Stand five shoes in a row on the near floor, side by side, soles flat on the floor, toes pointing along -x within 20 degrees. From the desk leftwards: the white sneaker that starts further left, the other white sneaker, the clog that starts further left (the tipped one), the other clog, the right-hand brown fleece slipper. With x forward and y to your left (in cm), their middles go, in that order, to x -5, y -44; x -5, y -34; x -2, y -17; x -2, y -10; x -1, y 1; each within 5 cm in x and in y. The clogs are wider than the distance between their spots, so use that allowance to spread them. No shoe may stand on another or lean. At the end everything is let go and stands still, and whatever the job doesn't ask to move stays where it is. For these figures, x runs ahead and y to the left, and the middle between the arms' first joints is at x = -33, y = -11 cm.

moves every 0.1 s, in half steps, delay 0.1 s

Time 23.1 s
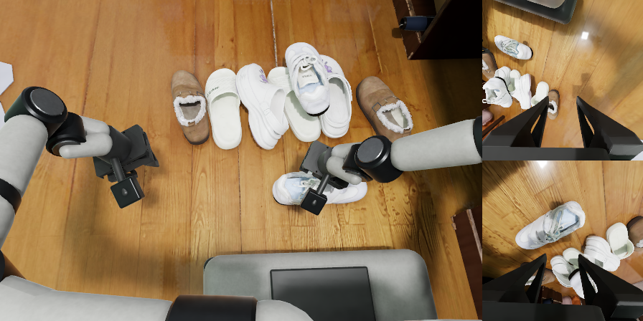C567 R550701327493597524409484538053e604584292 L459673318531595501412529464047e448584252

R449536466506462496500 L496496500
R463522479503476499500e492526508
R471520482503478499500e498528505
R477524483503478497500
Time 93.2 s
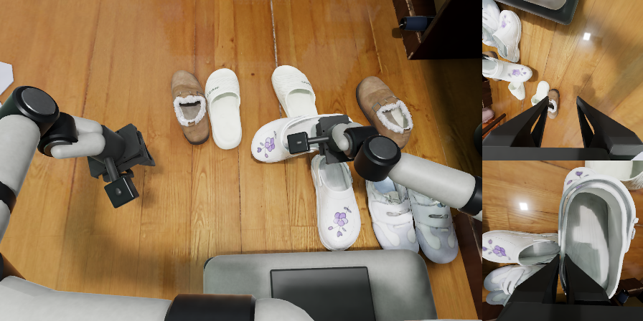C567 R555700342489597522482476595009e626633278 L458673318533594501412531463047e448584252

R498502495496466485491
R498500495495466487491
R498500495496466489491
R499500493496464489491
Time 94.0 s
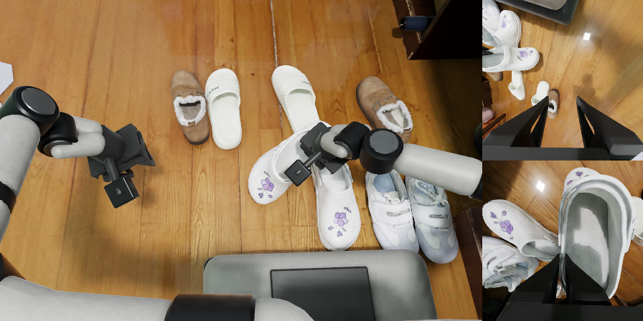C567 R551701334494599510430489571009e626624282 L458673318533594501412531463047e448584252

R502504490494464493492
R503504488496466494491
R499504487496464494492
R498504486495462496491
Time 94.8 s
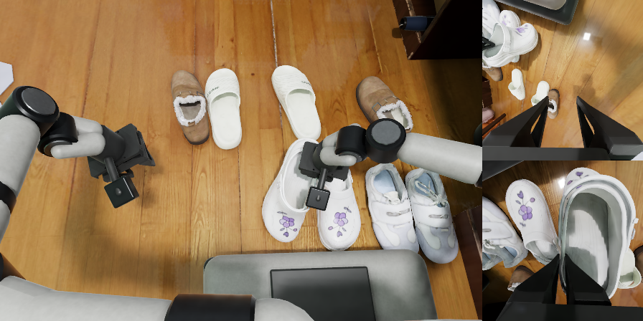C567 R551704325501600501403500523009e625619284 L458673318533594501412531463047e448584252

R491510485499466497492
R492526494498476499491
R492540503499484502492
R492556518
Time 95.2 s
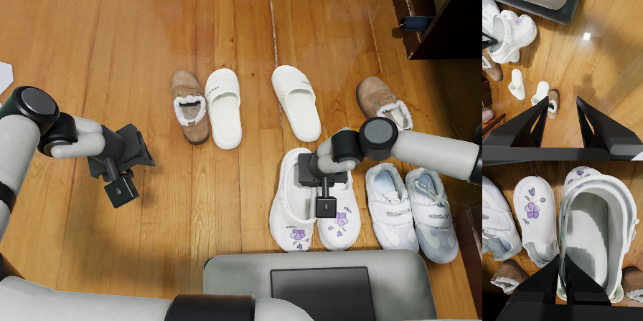C567 R551706322504600500400504502009e622618286 L458673318533594501412531463047e448584252

R496572524
R494556508
R491556500
R490560507
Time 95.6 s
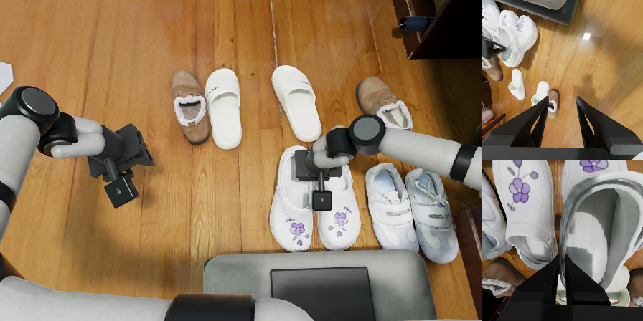C567 R551716329504600502400504499009e616623288 L458673318533594501412531463047e448584252

R491554511
R489546504
R490542502
R492540499
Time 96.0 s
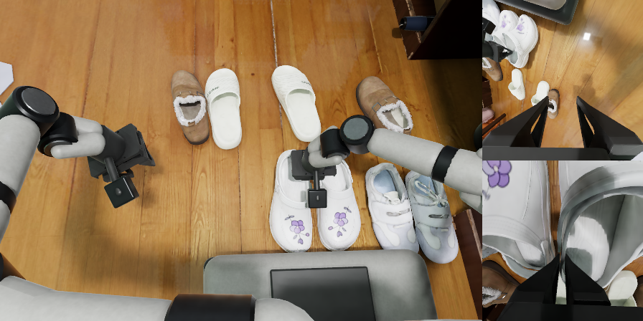C567 R550724333504600502400504498008e610628289 L458673318533594501412531463047e448584252

R493534497
R494530495
R494524495
R494522493
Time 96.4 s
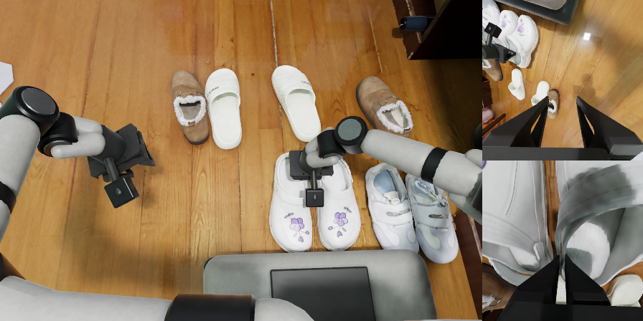C567 R550728334504600502400504499008e607630289 L458673318533594501412531463047e448584252

R494522495
R494524495
R493524497
R494518493
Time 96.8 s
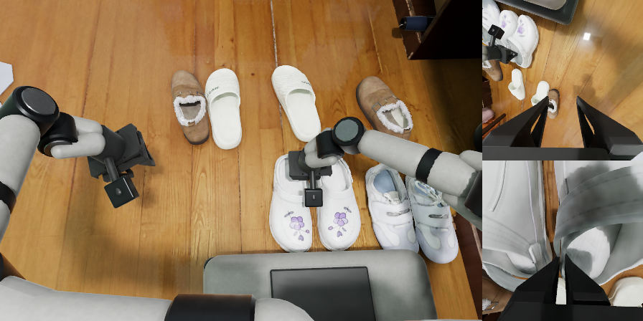C567 R550731335504600502400504498008e605631290 L458673318533594501412531463047e448584252

R495514491
R495510491
R495510491
R495510491
R495510491
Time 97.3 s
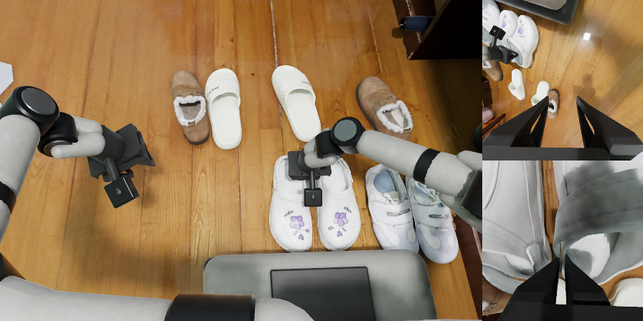C567 R549731335504600502400504498008e604632290 L458673318533594501412531463047e448584252

R495510491
R495504496
R496502498
R497502497
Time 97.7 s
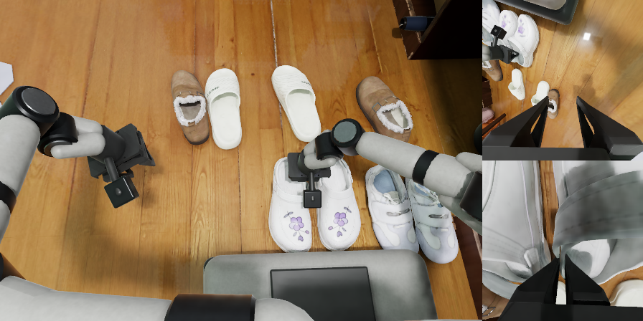C567 R549732334503600501400503499008e604632289 L458673318533594501412531463047e448584252

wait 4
R497502497
hold
hold
hold
R496502498500502500519
R499502497500502500519
R499502497500500500516
hold
R500498504
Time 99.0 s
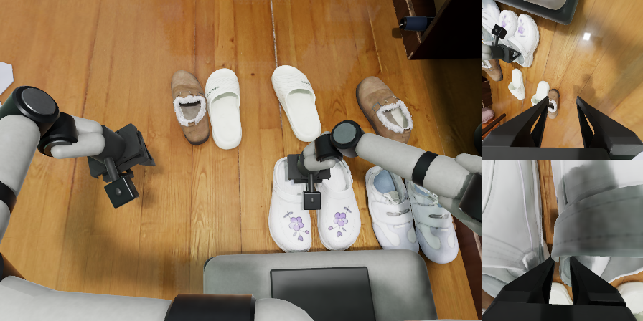C567 R549733333503600500400503499025e604633289 L458673318533594501412531463047e448584252

R500496504
R500498504
R502486505
R499476502
R499456502500504500500
R510442511503508499500
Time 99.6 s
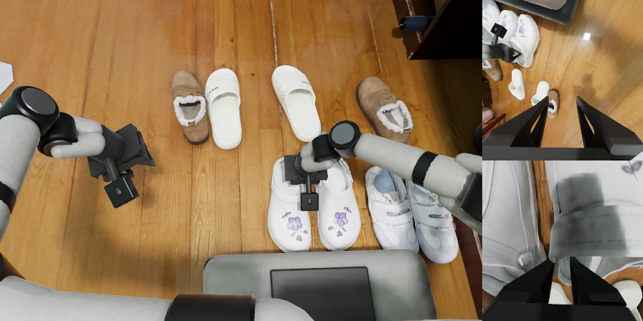C567 R546730332501600499400501499025e605632289 L458673318533594501412531463047e448584252

R515446515505518498500
R518458513507528499500
R522474510507536499500
R526482511508540497500
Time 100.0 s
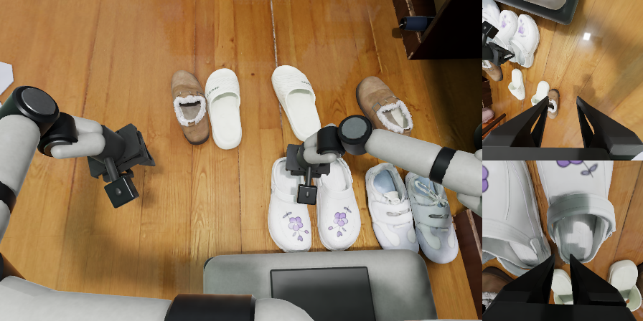C567 R546721334500600503401500514025e611628288 L458673318533594501412531463047e448584252

R525486513508540497500
R523490508506538496500
R525496507504540495506
R526498510506540496506
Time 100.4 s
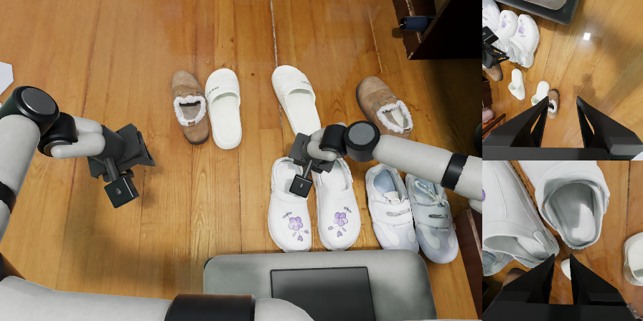C567 R549717338503600509408499538025e616628286 L458673318533594501412531463047e448584252

R526498511505540498505
R527498512503540497500
R528498515503540497500
R529496519504540500500
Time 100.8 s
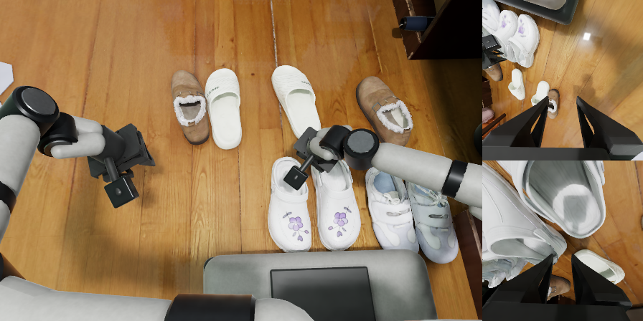C567 R554716341508599512425498566031e617630285 L458673318533594501412531463047e448584252

R528494521504540500505
R528496517502542501505
R528496517501542503505
R529496518501540503500
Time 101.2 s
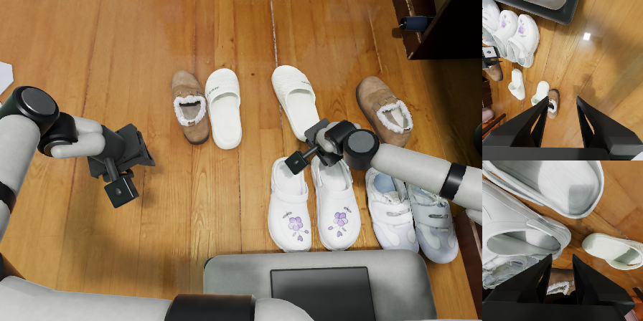C567 R561715346512598513447495585035e617632284 L458673318533594501412531463047e448584252

R527496519500540504500
R527498519501540507500
R531500518501540507505
R537502516499540508505
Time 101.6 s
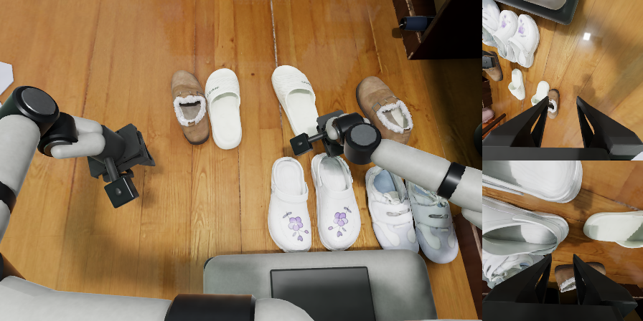C567 R565714350512599512470492595036e617634283 L458673318533594501412531463047e448584252

R538500519500540511500
R539500522501540512500
R543502521501540513500
R546504519501540513500
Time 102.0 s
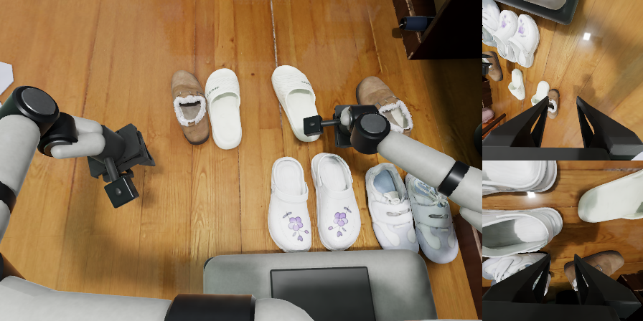C567 R574713355507599509502490600040e617637282 L458673318533594501412531463047e448584252

R551502518502538514500
R554504517502536516500
R558506517501536518500
R560504518503536519500
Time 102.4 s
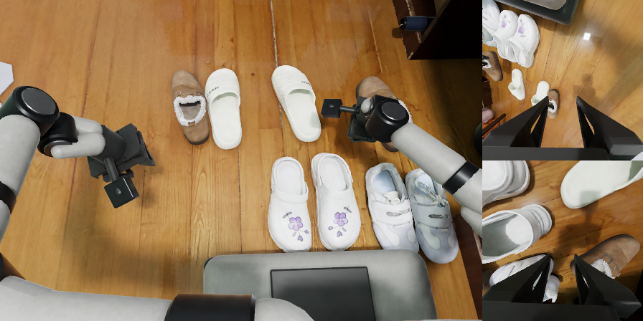C567 R582713359498600510530492595040e618641279 L458673318533594501412531463047e448584252

R558502517504536520500
R559504515504536521500
R559506515505534522500
R561508516505532522500
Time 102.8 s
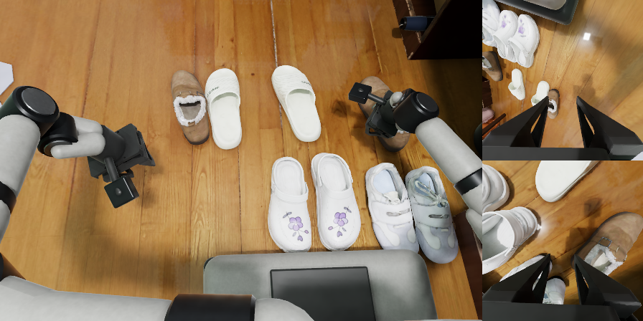C567 R594713364485598515554496584040e620645275 L458673318533594501412531463047e448584252

R553510513505530524500
R546508514507528523500
R530508507504518515500
R518510504502514514500
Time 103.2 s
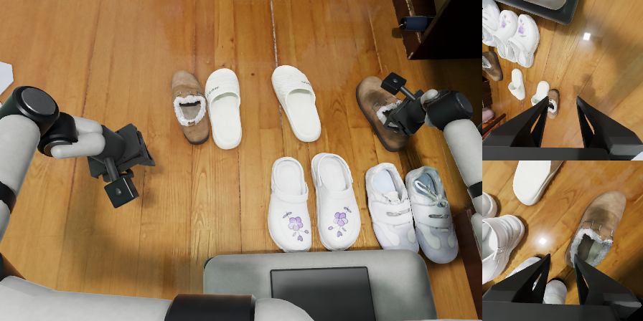C567 R606713367476594523571501570040e621649272 L458673318533594501412531463047e448584252

R517506510504516515500
R527506512505518513500
R516506507502512510500
R508506506502512510500
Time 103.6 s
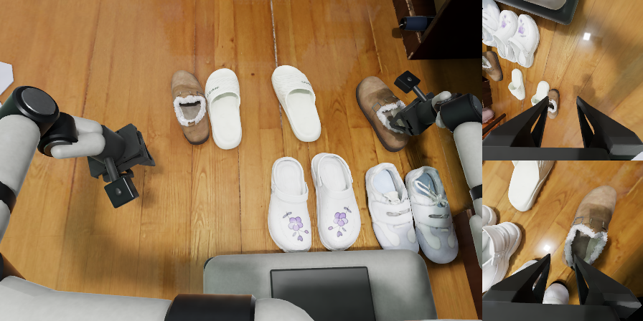C567 R610714369470591528578507562040e620651271 L458673318533594501412531463047e448584252

R510504507502514510500
R517506506502516510500
R514508504501514512500
R510508502500510509500
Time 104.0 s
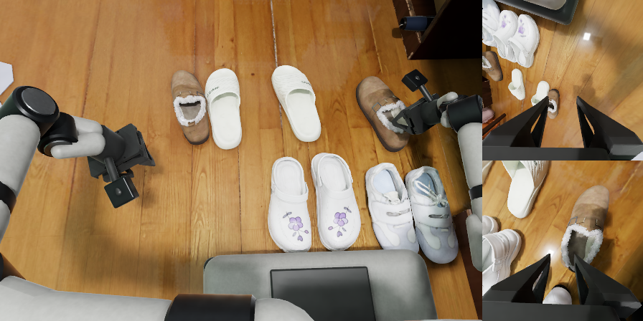C567 R611714370467589531582511556040e618652270 L458673318533594501412531463047e448584252

R505506502499510506500
R504504506499512506500
R505504504500508504500
R505500502
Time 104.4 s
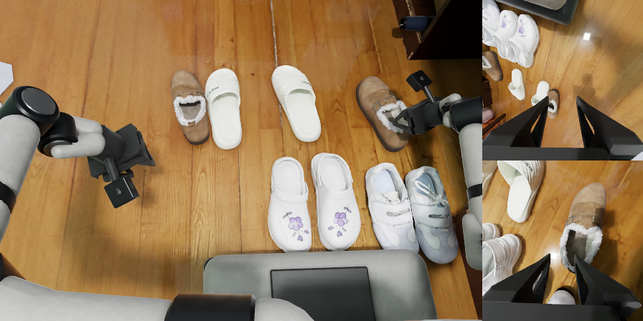C567 R612716370464587533585516550040e616653271 L458673318533594501412531463047e448584252

R505496504
R505496504
R505498504
R505496504
hold
